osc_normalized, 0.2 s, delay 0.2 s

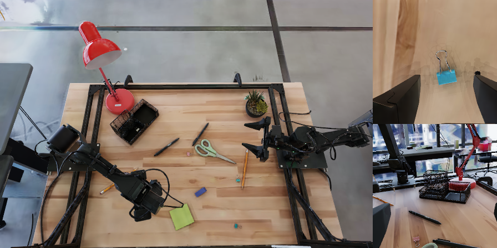R 30 -220 192, 24 97 1, 97 -24 -7, 80. L -175 190 24, 0 1 -100, -98 -18 -1, 39. Camera -305 23 1026, 42 -2 -91, -2 -100 1

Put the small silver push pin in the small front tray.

[0.000, 0.000, 0.000, 0.000, 0.000, 0.000, -1.00, 0.005, -0.004, -0.003, -0.002, -0.001, 0.001, 1.00]
